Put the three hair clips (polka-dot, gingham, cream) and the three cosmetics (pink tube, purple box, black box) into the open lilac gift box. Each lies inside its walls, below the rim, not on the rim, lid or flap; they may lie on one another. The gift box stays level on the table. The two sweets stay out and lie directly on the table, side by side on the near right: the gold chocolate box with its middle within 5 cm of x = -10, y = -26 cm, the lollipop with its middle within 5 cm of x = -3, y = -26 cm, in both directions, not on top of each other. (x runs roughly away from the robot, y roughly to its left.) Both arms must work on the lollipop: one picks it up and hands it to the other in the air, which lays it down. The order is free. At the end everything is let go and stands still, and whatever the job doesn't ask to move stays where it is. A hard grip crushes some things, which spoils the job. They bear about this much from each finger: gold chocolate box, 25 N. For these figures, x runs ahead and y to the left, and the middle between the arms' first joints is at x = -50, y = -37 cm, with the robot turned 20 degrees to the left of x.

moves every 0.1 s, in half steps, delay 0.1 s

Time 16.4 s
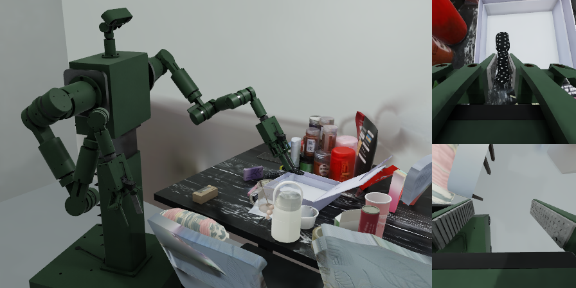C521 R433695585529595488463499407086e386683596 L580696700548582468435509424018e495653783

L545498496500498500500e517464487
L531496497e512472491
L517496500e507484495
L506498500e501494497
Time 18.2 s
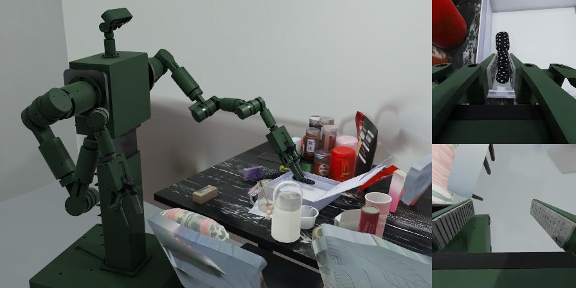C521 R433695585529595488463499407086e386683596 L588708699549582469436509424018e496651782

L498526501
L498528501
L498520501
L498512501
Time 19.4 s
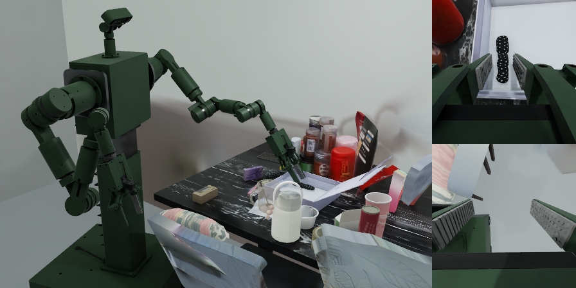C521 R433695585529595488463499407086e386683596 L587706700548582469436509424035e495652782

L478422521496482500518
L460430541490468497518
L452444543490466497513
L452454543491466499500
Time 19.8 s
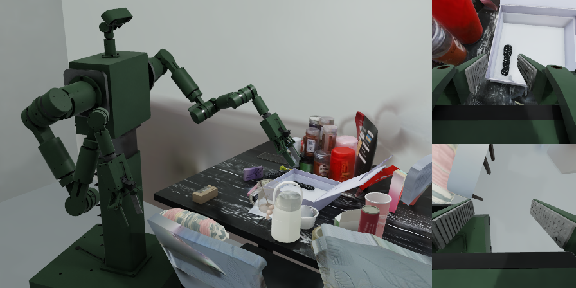C521 R433695585529595488463499407086e386683596 L580690707555580476453505412052e494655782

L453454541489466500500
L454454543490466497500
L472476523496482500500
L494496500
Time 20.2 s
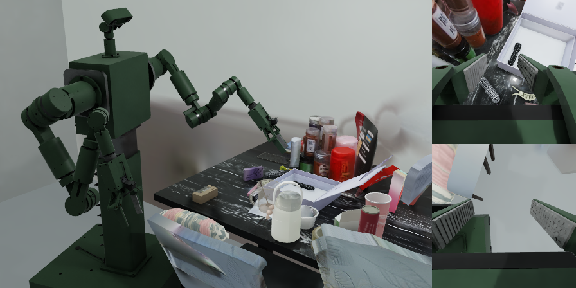C521 R433695585529595488463499407086e386683596 L572682715560578483473500404052e490659781

hold
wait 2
L499508503497496499500e493506498
L495526510496482500500e478520491
L489548517492468503500e460528478
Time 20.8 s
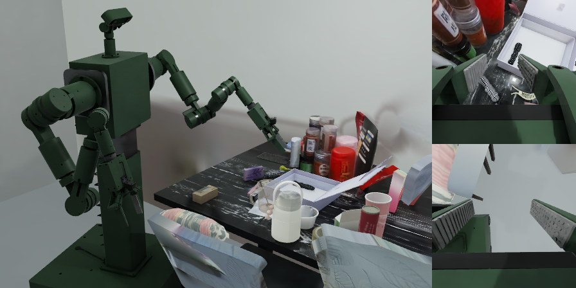C521 R433695585529595488463499407086e386683596 L572684716562578486480498402052e486662780

L480562522488458502500e445538471
L471572530487452500500e431542470
L461572532487450500500e424540468
L456564531489452498500e425532470
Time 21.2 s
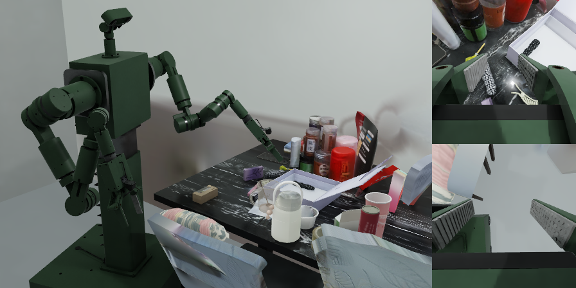C521 R433695585529595488463499407086e386683596 L566698723564577501516488402052e474669774

L457554529492460496500e433526476
L464540524494470496500e446518481
L477522513495482498500e468510488
L491510503498494501500e490502495
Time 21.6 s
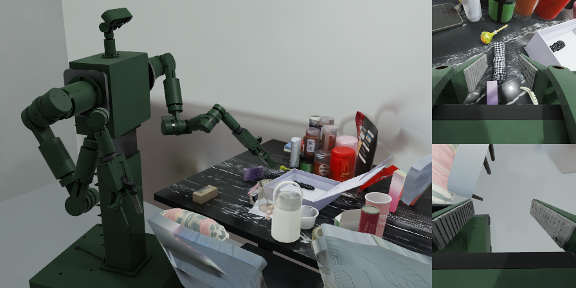C521 R433695585529595488463499407086e386683596 L559706728564575513538483409052e463674770

hold
hold
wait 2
L503508501
L504518500
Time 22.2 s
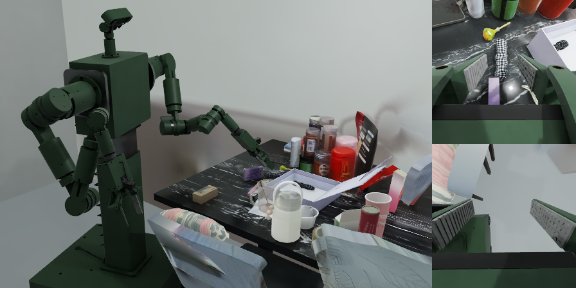C521 R433695585529595488463499407086e386683596 L559707727564576513538483409052e462674770

L503524501
L501524502
L499522503e510506516
L498522501e513504517
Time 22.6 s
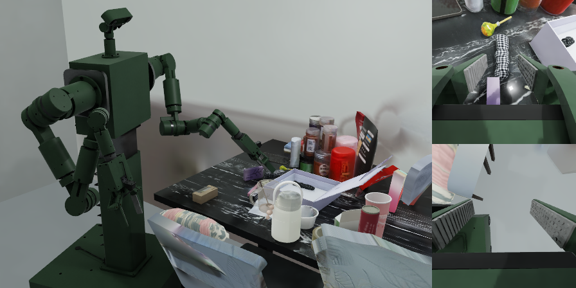C521 R433695585529595488463499407086e386683596 L559712728564576513539483409052e462675771

L503516501
L501510502
L498504501500498500463
L500500500500498500463
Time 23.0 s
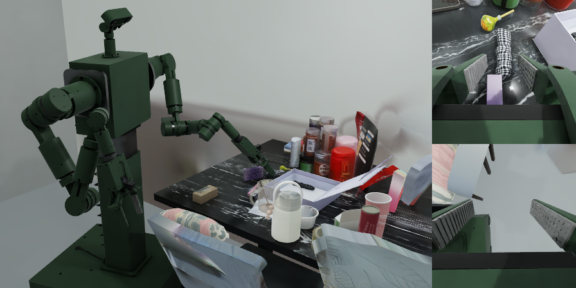C521 R433695585529595488463499407086e386683596 L559714728564576513539483410041e463676773

L500500500500500500474
L500500500500500500493
L500480500500500500493
L500460500500500500493e518490498
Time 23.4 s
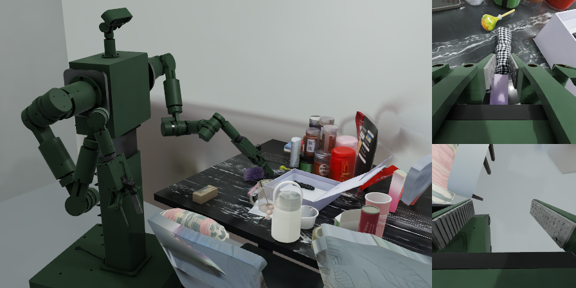C521 R433695585529595488463499407086e386683596 L559713728564576514539483410023e464675772

L503436497e527482492
L505418496500502500490
L518422468502520499490
L533430445504534499490
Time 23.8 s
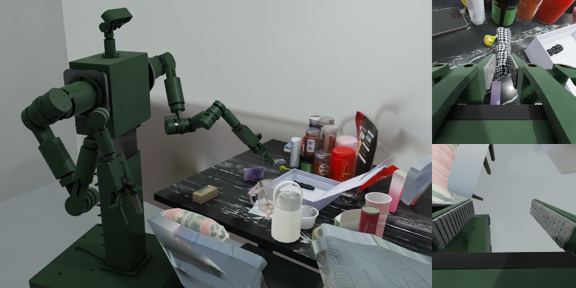C521 R433695585529595488463499407086e386683596 L561698725564576510533484407023e469670770

L535440444504534499490
L535448444504534499490
L519472470504518499490
L505492496
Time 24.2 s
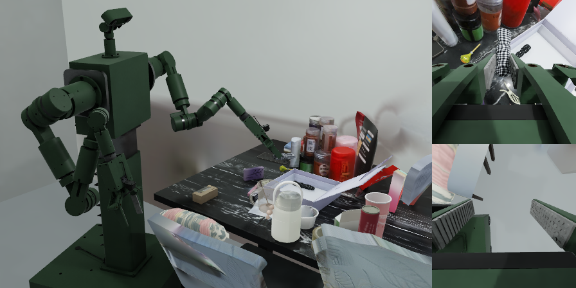C521 R433695585529595488463499407086e386683596 L567687715566575498512487402023e475665769

hold
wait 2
L503502490500506500490e503500501
L511510466503518501490e508496504
L520522439505534502490e517490505
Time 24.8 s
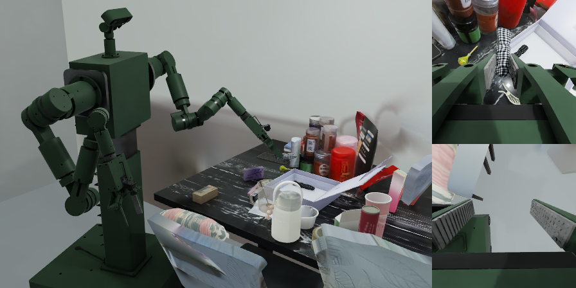C521 R433695585529595488463499407086e386683596 L568689711565575494505488401022e477664769

L525528416505546502490e522486507
L526530403504552500490e526482507
L524528397501556497490e529480509
L520524399497554497490e529478510
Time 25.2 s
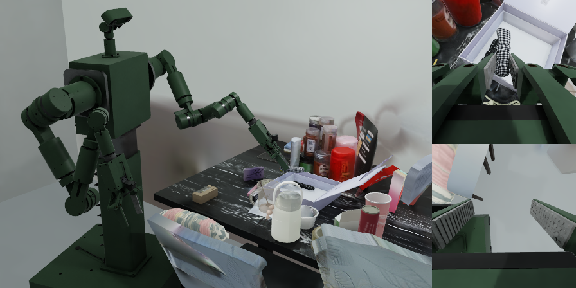C521 R433695585529595488463499407086e386683596 L573695689558576470465490407022e482660770

L519516408492550496490e529474510
L523502419488544492504e528476511
L526492437488534490500e525478510
L523486453488524492490e522478507
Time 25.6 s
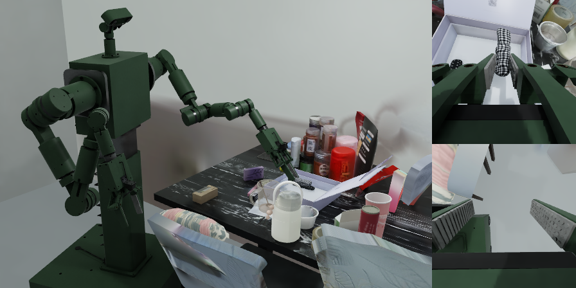C521 R433695585529595488463499407086e386683596 L578696670548569445435486425022e487655772

L521484469490516491490e515484505
L513490484493508494504e508492504
L505498496e504494500
hold
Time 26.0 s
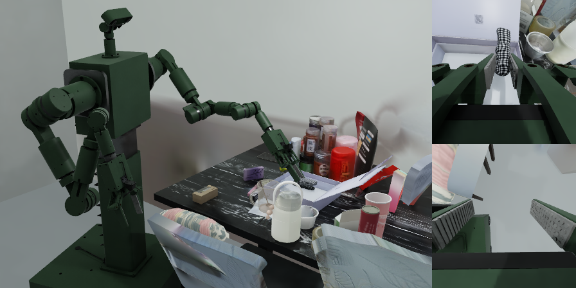C521 R433695585529595488463499407086e386683596 L581694665546564438429485431022e490653774

hold
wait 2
L500512500
L500524500
L501528502
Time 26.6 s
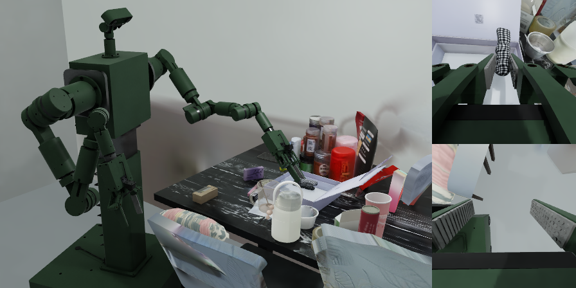C521 R433695585529595488463499407086e386683596 L581696665546563438429485431022e490654774

L500528500
L498528501
L498528501
L500530500
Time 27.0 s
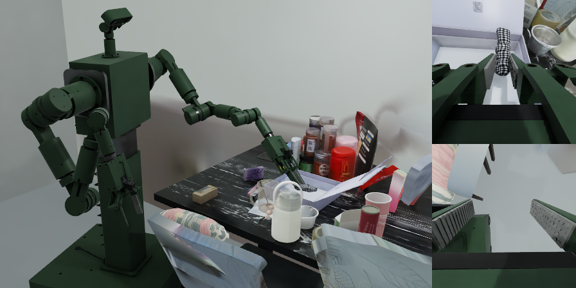C521 R433695585529595488463499407086e386683596 L581702666546564438429485431022e489655774

L500528500
L498528501
L498528501
L498526501
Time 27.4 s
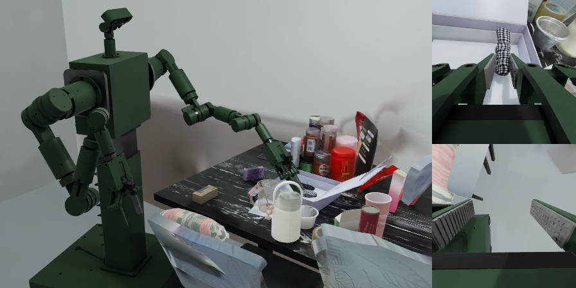C521 R433695585529595488463499407086e386683596 L581708666546564438429485431022e488656774

L500524500
L500518500
L498510501
L500504500502500499519
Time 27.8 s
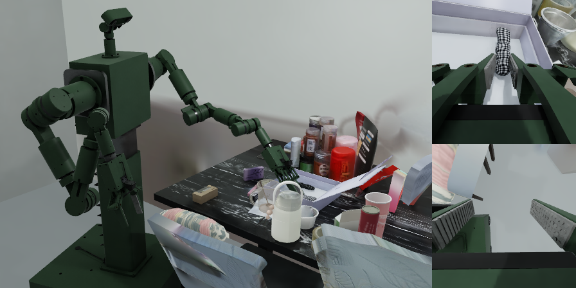C521 R433695585529595488463499407086e386683596 L581712666546564438429485431022e488656774

L500502500502500499519
L499498498500500500515
hold
L497480503
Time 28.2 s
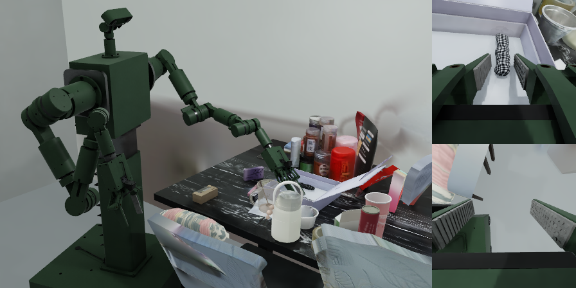C521 R433695585529595488463499407086e386683596 L581712666546564439429486431039e487657774

L494460507501496502500
L480450527503482501500
L466448547504470500500
L457452552503466501500
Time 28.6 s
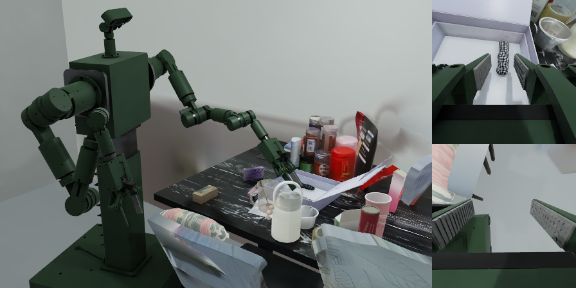C521 R433695585529595488463499407086e386683596 L577701672553566447439487422039e483661773

L456450555503466501500
L457450556504466500500
L454450553505466502500
L454448553505464502500
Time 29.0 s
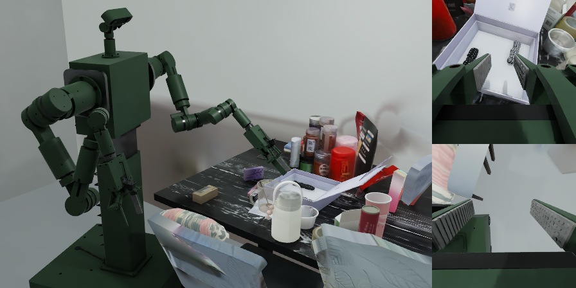C521 R433695585529595488463499407086e386683596 L567690685565568466463490408039e474667769

L455444553504464500500
L476468526502482499500
L494494502e508498504
Le512500508
